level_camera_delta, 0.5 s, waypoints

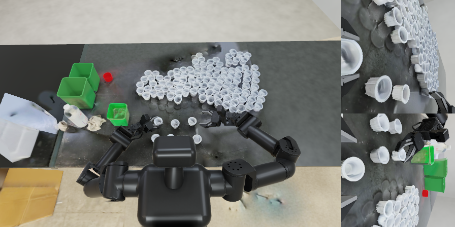R 182 1082 521, -87 42 24, 26 0 96, 81. L -98 1141 532, 74 42 52, 54 8 -84, 53. Camera 1195, -1 89 46, 100 2 0

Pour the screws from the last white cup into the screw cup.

R500500500500500500501 L500509500493496494529
